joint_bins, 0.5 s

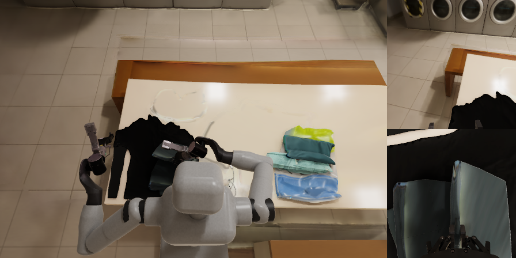R joints 54 21 -79 -101 59 60 -3, 345 118 143, 15 52 -84, 96 -26 0, 9. L joints 31 46 -38 -122 -70 47 24, 422 491 291, 82 21 -52, 25 -97 0, 71. Camera -139 27 1406, 47 -2 -88, -1 -100 1

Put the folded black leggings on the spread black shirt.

126 122 108 134 138 117 109 0 128 128 128 128 128 128 128 255
